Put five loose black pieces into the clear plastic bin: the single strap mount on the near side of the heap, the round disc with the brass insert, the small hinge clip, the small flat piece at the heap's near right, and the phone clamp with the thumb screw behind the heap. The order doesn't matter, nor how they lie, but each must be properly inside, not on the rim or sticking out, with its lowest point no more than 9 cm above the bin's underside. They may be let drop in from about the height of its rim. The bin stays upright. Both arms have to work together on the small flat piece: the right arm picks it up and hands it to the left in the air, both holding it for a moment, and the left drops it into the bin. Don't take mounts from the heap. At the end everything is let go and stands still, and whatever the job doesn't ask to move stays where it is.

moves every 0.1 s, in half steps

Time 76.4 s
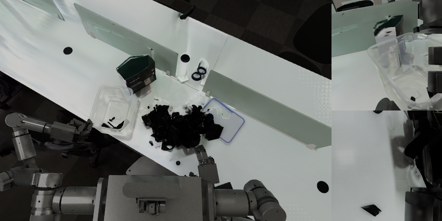C569 R548808286468589533467522408119e625765204 L386769334500562578600499501044e340753269

R498496506524442484500e606486593
R506502501521440481500e605472601
R518508499516442477500e597458604
R529514497514444473500e588446605
R539518499512448472500e574438601
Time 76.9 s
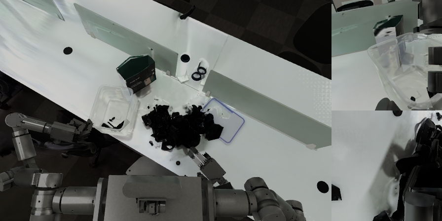C569 R552809286467590529524537410119e650756230 L386769334500562578600499501044e340753269

R549520503511452470500e562432594
R557522505507458468500e551426585
R558518507504464469500e540428574
R560516508504468471500e531428565
R556514511505474474500e521436552
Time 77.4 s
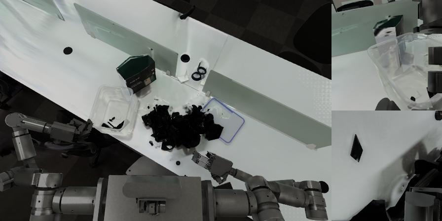C569 R566813288482595524562530428119e662738250 L386769334500562578600499501044e340753269

R547508511503482477500e514448539
R535504509500488485500e510460528
R522504505501492492500e504478517
R509500504e502492505
hold
